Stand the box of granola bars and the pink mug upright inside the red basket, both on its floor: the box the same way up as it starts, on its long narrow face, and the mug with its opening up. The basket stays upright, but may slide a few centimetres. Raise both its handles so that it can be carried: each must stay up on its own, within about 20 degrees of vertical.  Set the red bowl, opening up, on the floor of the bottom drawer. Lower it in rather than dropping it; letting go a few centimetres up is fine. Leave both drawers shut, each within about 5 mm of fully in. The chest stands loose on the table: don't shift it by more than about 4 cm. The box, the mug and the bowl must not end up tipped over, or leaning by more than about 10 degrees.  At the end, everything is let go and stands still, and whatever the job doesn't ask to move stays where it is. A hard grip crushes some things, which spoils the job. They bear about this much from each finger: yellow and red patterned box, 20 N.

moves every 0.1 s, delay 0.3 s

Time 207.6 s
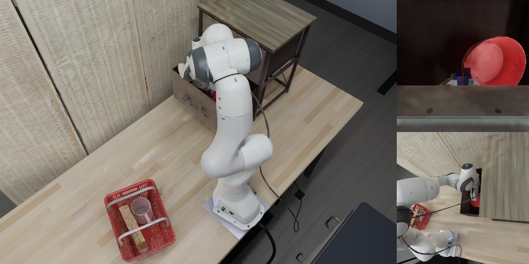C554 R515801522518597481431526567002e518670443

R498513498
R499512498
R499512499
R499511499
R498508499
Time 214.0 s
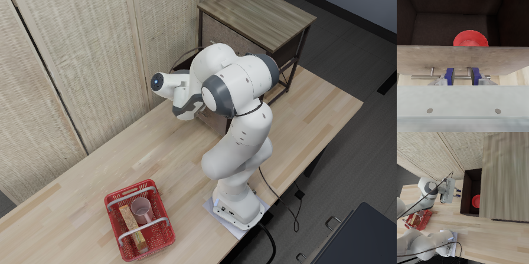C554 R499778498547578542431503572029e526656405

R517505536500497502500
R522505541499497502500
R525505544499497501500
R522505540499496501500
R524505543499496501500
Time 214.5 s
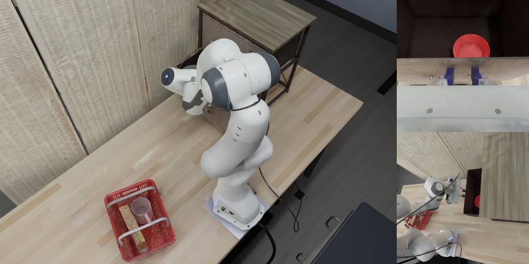C554 R508778508546578542432501573029e526657410

R526505545500496501500
R522506541500496501500
R525506543500496500500
R527506545499495500500
R523506541499495500500
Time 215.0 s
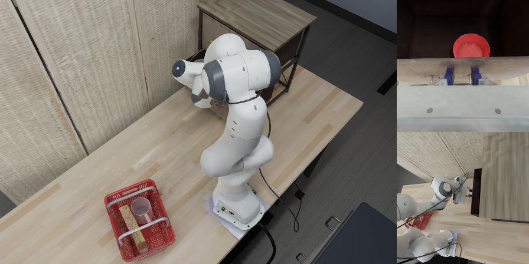C554 R518778518546579542433500574029e527658415

R525506543499495500500
R524506542500496500500
R523506541500496500500
R516506534500495500500
R514506532500495500500
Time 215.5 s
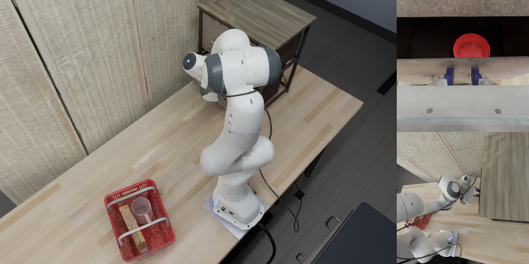C554 R528778527546579541433500574029e528659421

R512506529500495500500
R511506528500495500500
R511506526500495500500
R510506525500495500500
R509506523500495500500
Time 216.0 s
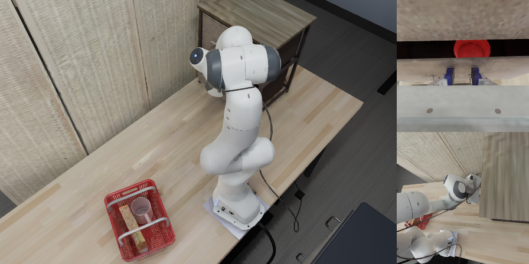C554 R533778533545579541433500574029e529661425

R508506522500495500500
R508506522500495500500
R507506521500495500500
R505506519500496500500
R504506517500496500500
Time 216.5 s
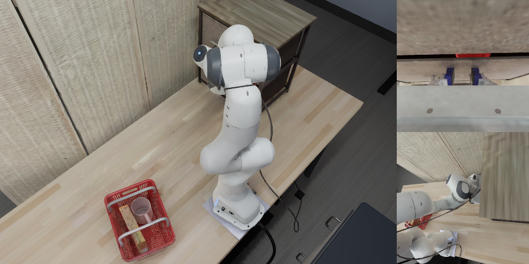C554 R536778536545579541432500574029e529661427

R504506517500496499500
R504506517500496499500
R504506517500496499500
R504506517500496499500
R504506517500496499500
R504506517500496499500
R496501509500496499500
R488496500500496499500
R477488489500496499500
R466482477500496499500
R463479469499497499500
R464480464
R472483468
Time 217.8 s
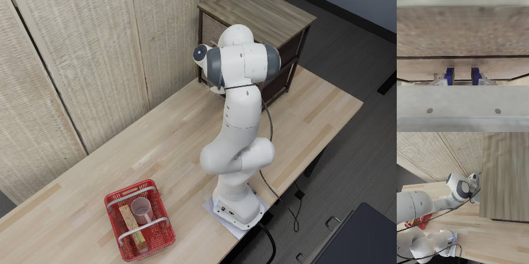C554 R532776536545579543431500572029e529661425

R479487473
R488493482
R493498489
R496501494
R496502496
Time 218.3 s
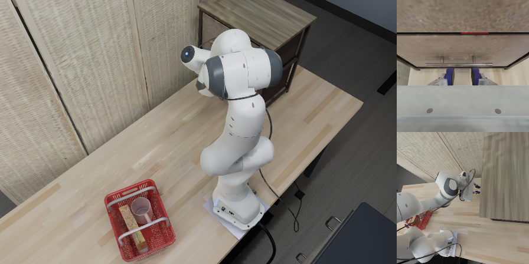C554 R522769526545578543431500572029e528658416

R495502497
R495502498
R496501499
R497501499
hold
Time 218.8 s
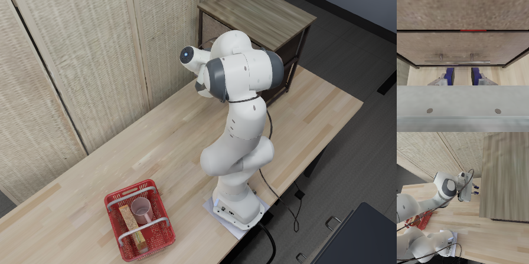C554 R522769525545578543431500572029e529657414

hold
hold
hold
hold
hold
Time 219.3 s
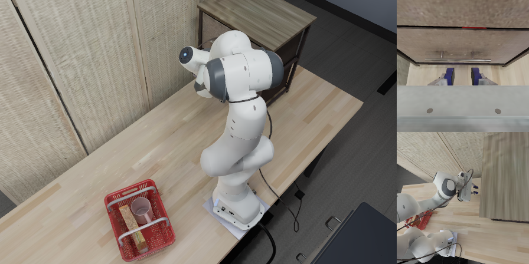C554 R521769525544579543430501571029e529657414

hold
hold
hold
hold
hold
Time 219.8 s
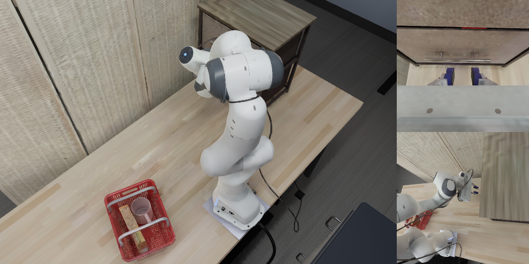C554 R521769525544579543430501571029e529657414

hold
hold
hold
hold
hold
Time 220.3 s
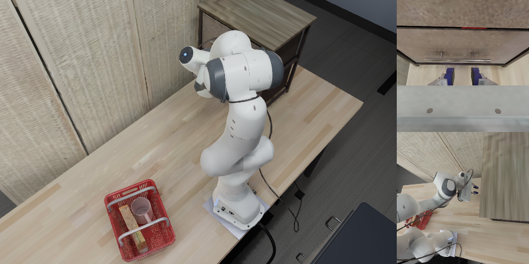C554 R521769525544579543430501571029e529657414

hold
hold
hold
hold
hold
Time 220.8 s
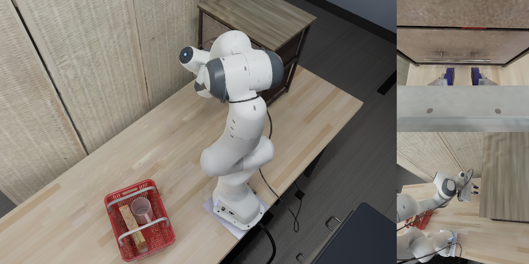C554 R521769525544579543430501571029e529657414

done
